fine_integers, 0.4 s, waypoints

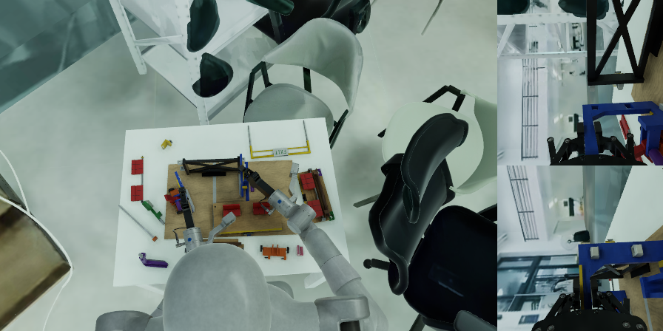R 506 -46 119, 73 68 0, 0 0 -100, 13. L 443 159 118, 98 20 0, 0 0 -100, 13. Camera 18 -35 1278, 40 -2 -92, -7 -100 -1
50616,-4582,11871,-14732,6425,-6343,1280,44312,15864,11848,-13009,10548,-10609,1279

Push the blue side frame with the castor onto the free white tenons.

50603,-4555,11867,-14734,6422,-6341,0,44671,16183,12760,-13046,10553,-10608,0
